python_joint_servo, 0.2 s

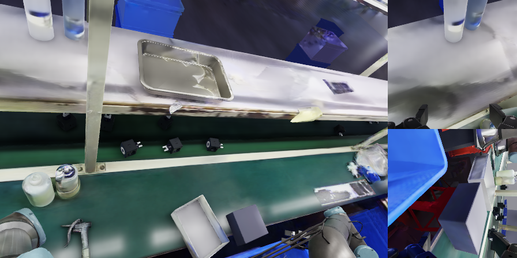R joints -153 -136 -68 -118 124 -67, 263 -785 89, 21 84 -50, 12 48 87, 87. L joints -45 -62 -84 -105 69 -137, 376 360 564, 47 -3 -88, -2 -100 3, 88. Camera -3 -12 949, 62 -26 -74, 6 -92 38
right.servo_j([-2.677, -2.381, -1.193, -2.063, 2.171, -1.164])
right.gripper.move(0.087)
left.servo_j([-0.782, -1.087, -1.462, -1.832, 1.206, -2.395])
left.gripper.move(0.088)

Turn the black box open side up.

right.servo_j([-2.680, -2.482, -1.145, -2.174, 2.217, -1.263])
